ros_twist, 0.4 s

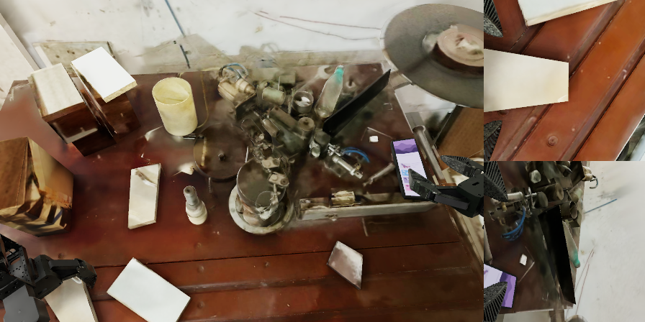R 501 -411 132, 85 32 -43, 33 -94 -6, 95. L 259 394 2, -21 -15 -97, -58 81 0, 95. Camera 171 28 743, 50 -3 -86, -7 -100 0

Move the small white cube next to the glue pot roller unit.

right_twist: {linear: {x: 0.190, y: 0.062, z: -0.009}, angular: {x: 0.26, y: 0.02, z: -0.21}}
right_gripper: {position: 0.095}
left_twist: {linear: {x: 0.000, y: 0.000, z: 0.000}, angular: {x: 0.00, y: 0.00, z: 0.00}}
left_gripper: {position: 0.094}
